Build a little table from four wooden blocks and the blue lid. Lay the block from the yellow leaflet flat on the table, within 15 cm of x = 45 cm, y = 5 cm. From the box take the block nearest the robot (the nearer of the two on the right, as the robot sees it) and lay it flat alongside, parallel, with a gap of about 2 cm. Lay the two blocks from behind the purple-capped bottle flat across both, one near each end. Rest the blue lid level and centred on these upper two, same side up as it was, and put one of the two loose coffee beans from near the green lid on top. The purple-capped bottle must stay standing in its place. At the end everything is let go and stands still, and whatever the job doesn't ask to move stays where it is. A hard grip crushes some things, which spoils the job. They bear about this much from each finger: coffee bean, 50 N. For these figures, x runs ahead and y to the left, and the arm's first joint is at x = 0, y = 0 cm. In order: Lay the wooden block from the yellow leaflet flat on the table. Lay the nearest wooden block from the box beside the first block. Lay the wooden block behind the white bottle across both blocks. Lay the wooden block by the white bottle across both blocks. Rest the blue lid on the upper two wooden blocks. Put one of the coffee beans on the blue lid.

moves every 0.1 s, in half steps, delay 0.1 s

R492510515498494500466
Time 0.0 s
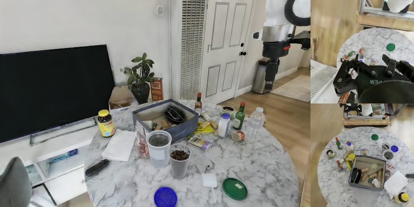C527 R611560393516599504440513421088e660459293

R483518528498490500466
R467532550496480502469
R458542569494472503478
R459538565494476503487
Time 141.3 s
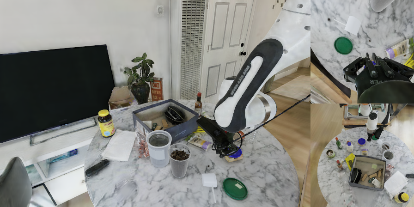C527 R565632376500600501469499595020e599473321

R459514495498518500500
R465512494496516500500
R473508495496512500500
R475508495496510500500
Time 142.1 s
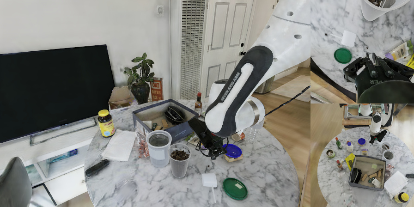C527 R557634375501600502480499598020e594477319

R483506492496506500500
R487506493496504500500
R491504493
R493504495
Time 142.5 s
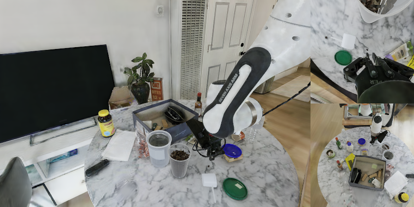C527 R555634375501600502482499598020e593477318

R495502494
R496502496
R496502496
R496502498
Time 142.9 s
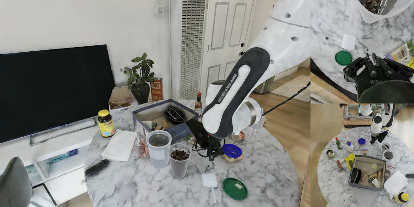C527 R554635374501600501483500598020e593477318

hold
hold
hold
hold
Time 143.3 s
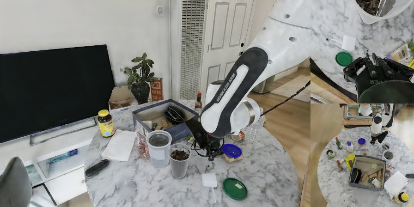C527 R554635374501600500484500599020e592478318

hold
R500496496500484502500
R497494494500468502500
R497498492500456502500
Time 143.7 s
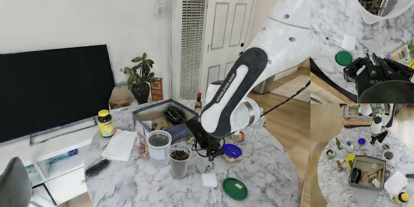C527 R554635374501600500479500598020e592478318

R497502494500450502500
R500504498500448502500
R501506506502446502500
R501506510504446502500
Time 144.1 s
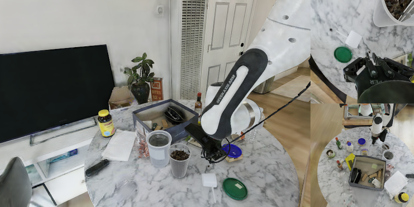C527 R553636372501600499459502591020e592478319

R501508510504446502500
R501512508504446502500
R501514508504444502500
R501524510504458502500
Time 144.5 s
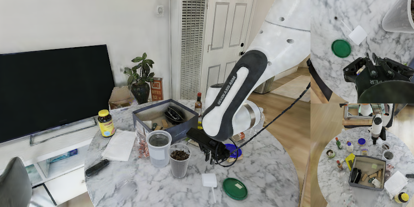C527 R553638372501600498434502575020e592479322

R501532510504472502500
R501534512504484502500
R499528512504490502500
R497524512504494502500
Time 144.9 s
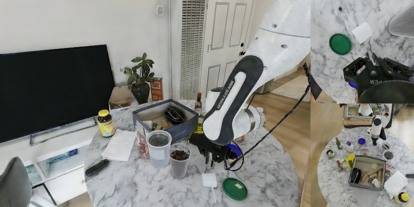C527 R554641372501600498424502565020e591480326

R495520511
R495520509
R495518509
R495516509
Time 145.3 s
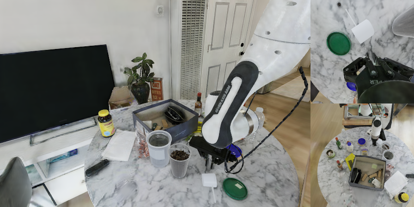C527 R554645372501600498423502564020e590483327

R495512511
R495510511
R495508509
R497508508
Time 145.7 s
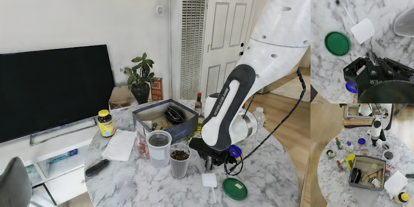C527 R554646372501600498423502563020e589484328

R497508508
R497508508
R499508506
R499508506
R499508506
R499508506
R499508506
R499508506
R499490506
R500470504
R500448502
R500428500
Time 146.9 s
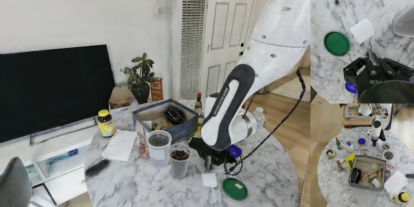C527 R554646372501600498423502563020e589484329

R503420492
R508422483
R512442481
R516460482
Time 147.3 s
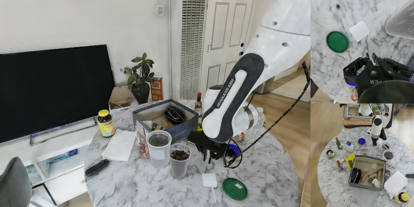C527 R552638374500600500422500563020e592479325

R516474484
R517482488
R513484488
R511484489
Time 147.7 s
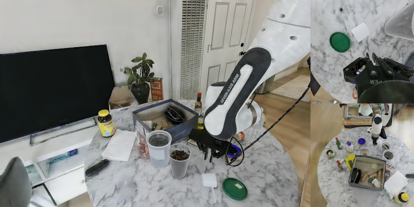C527 R553636373500600500422500563020e594477324

R509484491
R505486493
R504490496
R500496500
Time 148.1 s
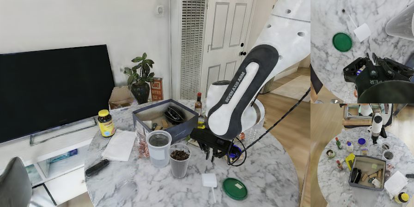C527 R554634372500600500423500563020e596476324

hold
R498504502
R498504502
R498504502
R498504502
R498504502
R498504502
R498504502
R498504502
R498504502
R498504502
R498504502
R498504502
R498504502
R498504502
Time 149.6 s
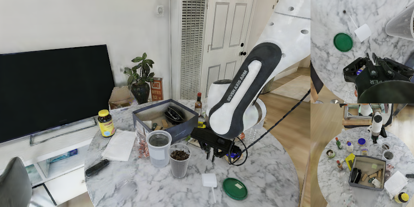C527 R554634372500600500423500563020e597475323

hold
hold
hold
hold
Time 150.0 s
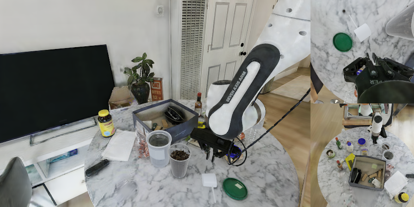C527 R554634372500600500423500563020e597475324

hold
R512492513
R523486528
R542478548
R557470560
R554468552
R558462550
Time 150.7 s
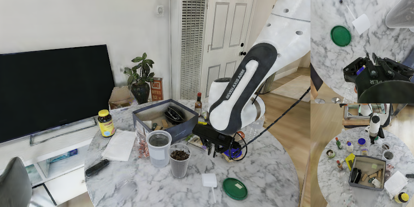C527 R559633379501600501424500565020e598475325

R555458544
R552458536
R550460531
R543464523
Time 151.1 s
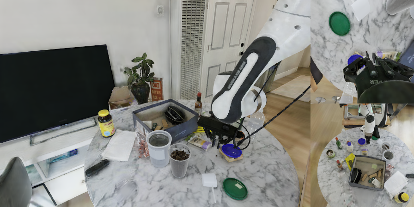C527 R566630388502600502424500565020e601474328

R538468516
R531472511
R527476503
R522478501
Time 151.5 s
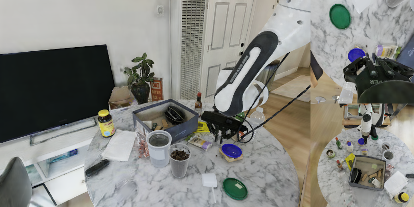C527 R570628392502600501424500565020e604472330

R522478500
R522478501
R523478503
R523478503
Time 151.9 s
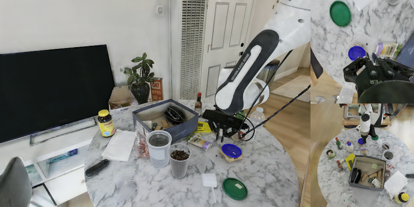C527 R572627394502600501424500565020e605472330

R518480500
R513482494
R511482491
R509484491
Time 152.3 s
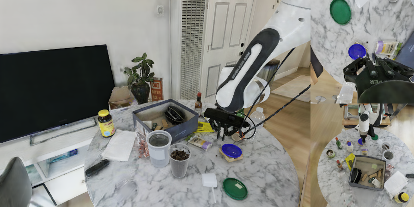C527 R573626395502600501424500565020e606471331

R509484491
R509484491
R509484491
R505488491
R503492494
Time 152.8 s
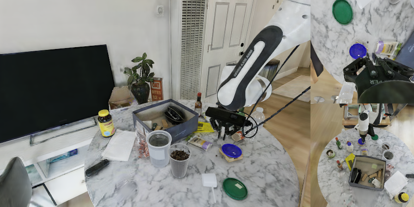C527 R574625395501600500423501564020e607470331

R500498496
hold
R498506500
R498506502
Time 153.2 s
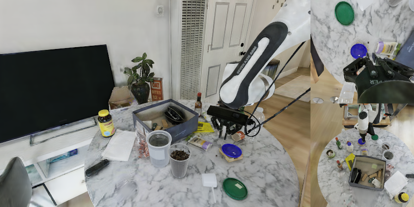C527 R575623394500600500423500563020e610469330

R498506504
R500506504
R500506504
R498504504
R498504504
R498504504
R498504504
R498504504
R496504504
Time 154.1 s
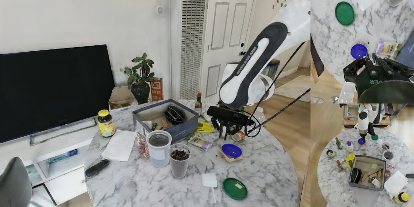C527 R575624394500600499423500563020e610469330

R496502504
R496500504
hold
hold
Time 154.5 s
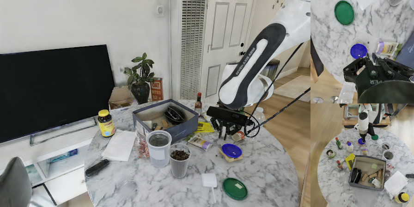C527 R575624394500600500422500563020e609469331

hold
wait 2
R491512493502516500500
R485524488502530500500
R476532483502544500500
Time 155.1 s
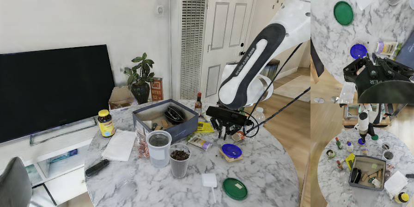C527 R574624394500600500425500566020e608470331

R472538481502550500500
R472538483502550500500
R474536487502546500500
R479530490502540500500
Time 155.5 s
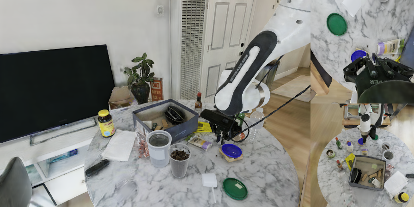C527 R571628391500600499440501580020e605472330

R483520496502526500500
R486516498502522500500
R485514496502520502500
R485514494502520502500
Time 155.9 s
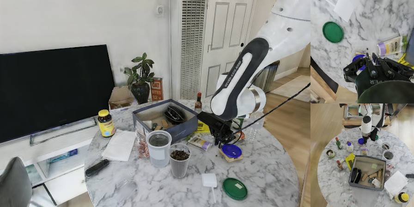C527 R569632390501600499453501588020e600475330

R485516492502520502500
R485514494502518502500
R487510495502514502500
R492506499502508500500
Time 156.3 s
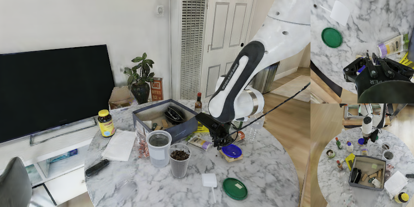C527 R568634389501600499462501592020e598476330

R494504499
R494502499
R496500498
hold
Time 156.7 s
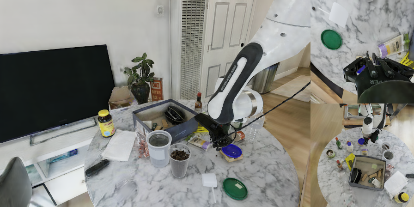C527 R567635389501600499464501593020e598477330

hold
hold
hold
hold
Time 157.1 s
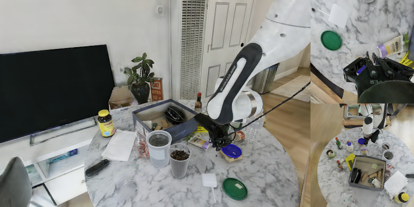C527 R567635389501600500465500594020e597477330

hold
R500516498
R500532496
R498546496
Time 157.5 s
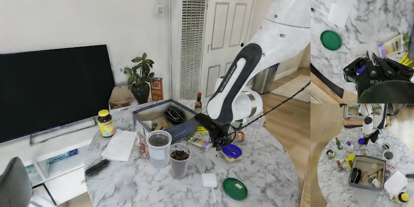C527 R567635389501600500466500594020e596477330

R498550496
R498546502
R499534506
R497526506
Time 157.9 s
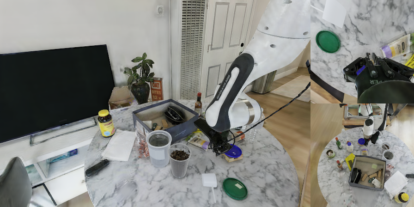C527 R567641387502600501466500594020e593481331

R494522505
R494520503498496504500
R494516503498496504500
R494514503498496504500
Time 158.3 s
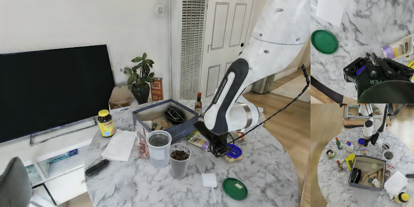C527 R567644388502600501466500594020e591484333

R496512502496496504500
R494510503496496502500
R496510502
R494510501
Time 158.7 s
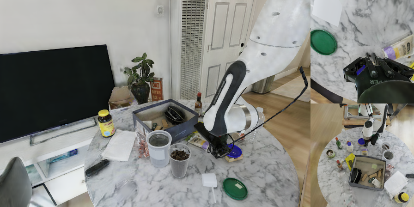C527 R567646388502600501467499594020e591485334

R496508500498496502500
R496508500498496502500
R496508500498496502500
R496508498496496502500
R496508498496496502500
R496508498496496502500
R496508498
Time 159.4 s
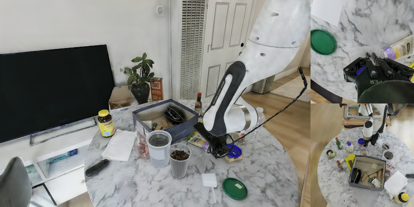C527 R567646388501600501466499594020e591485335

R496508498
R496508498
R496508498
R496502498
R496498498
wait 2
R498500498498498502492
R498500498498498502492
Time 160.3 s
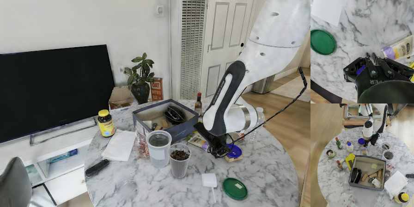C527 R567646388501600501466499594019e591485335

R498500498498498502495
R502494498
R502494498
R502494498
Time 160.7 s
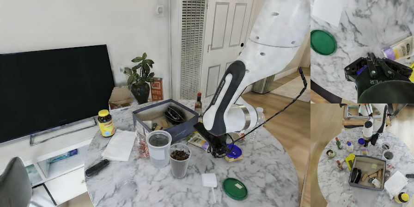C527 R567646388501600501465500594012e591485335

R502494498
R502494498
R502494498
R502494498
R502494498500500500488
